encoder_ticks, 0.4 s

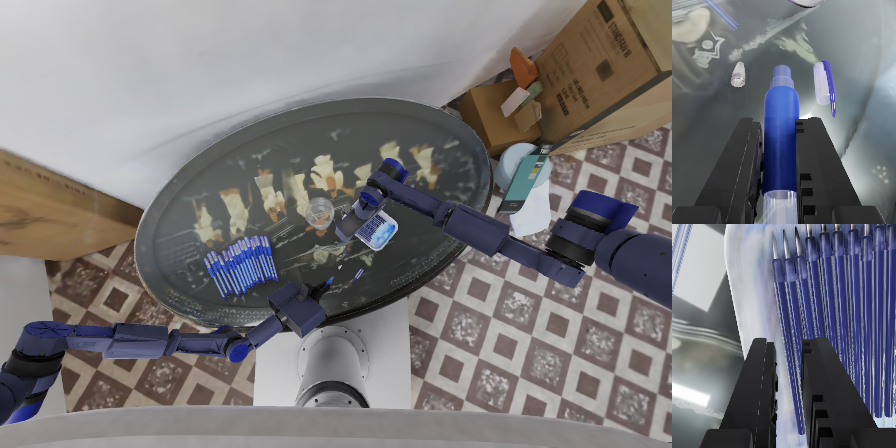R joints -36 93 21 -52 32 67 10, 414 -61 55, -1 5 -100, 70 -71 -4, 7. L joints 54 74 20 -61 90 45 -166, 227 30 57, 56 -70 -44, -51 -71 49, 9. Base. Head 0 76. Camera 216 0 932, 22 0 -97, 2 -100 0
1639,3104,2281,1458,2415,2811,2159,7,2661,2891,2281,1352,3071,2556,163,9,0,0,2048,2048,2911

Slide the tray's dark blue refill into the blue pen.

1644,3113,2268,1468,2399,2814,2149,6,2661,2891,2281,1352,3071,2556,163,0,0,0,2048,2048,2911
